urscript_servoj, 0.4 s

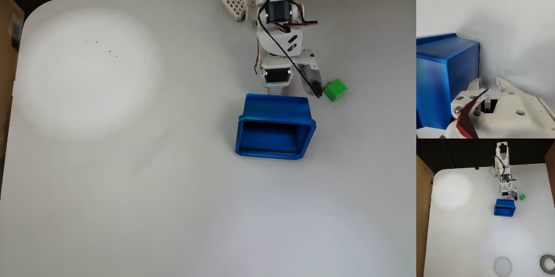R joints -3 -15 47 32 -4, 220 8 38, 45 2 -89, -89 8 -44, 19. Camera 474 -108 610, -33 0 -94, 8 100 -3
servoj([-0.0505, -0.2697, 0.8202, 0.5602, -0.0645])
rq_move(213)

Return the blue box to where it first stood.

servoj([-0.0497, -0.2755, 0.8033, 0.5708, -0.0669])
rq_move(214)
